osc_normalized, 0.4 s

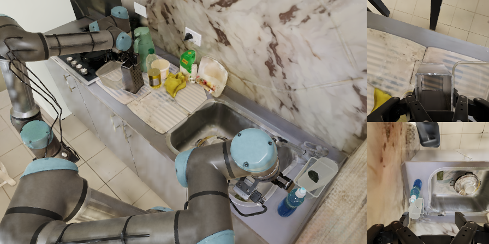R 371 -455 662, 49 -5 -87, 3 100 -4, 87. L 585 488 419, 0 0 -100, -28 96 0, 63. Camera -42 -522 1297, 47 44 -77, 69 -72 0

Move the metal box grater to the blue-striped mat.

[0.000, 0.000, 0.000, 0.000, 0.000, 0.000, -0.99, 0.074, 0.066, -0.077, 0.000, 0.000, 0.000, 0.48]
